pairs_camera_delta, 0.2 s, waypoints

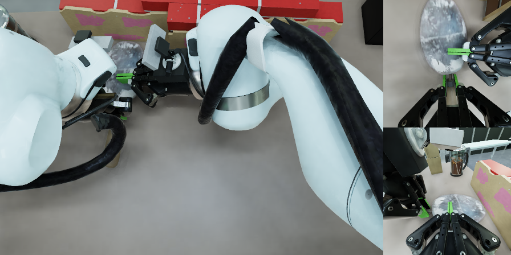R -142 -103 663, -91 -3 40, 15 -95 28, 0. L -155 -28 653, 21 15 97, 98 -1 -21, 23. Camera 650, -1 -27 -96

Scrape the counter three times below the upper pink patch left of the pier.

R: position x=+0 y=+25 z=-11 rotation rx=-0.3 ry=+0.4 rz=-0.6 grip=+1 | L: position x=-3 y=+28 z=-10 rotation rx=+0.4 ry=-0.1 rz=-0.2 grip=-23
